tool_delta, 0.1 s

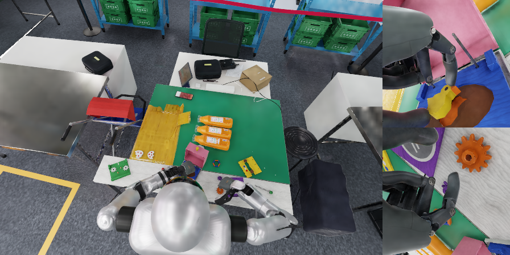R 250 1288 339, -2 100 1, -83 -2 56, 36, tips 16 99 123, 8 134 140, -4 97 79, -24 102 82, -45 98 76. L 18 1311 477, 2 96 27, -96 9 -26, 33, tips 1 -101 121, -5 -134 143, -11 -95 78, -31 -98 78, -52 -94 71. Camera 1341, 2 84 54, 100 -3 0

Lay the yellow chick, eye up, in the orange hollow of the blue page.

R500500500500500500503t500500500i500500500 L501502505500498500467t500501501
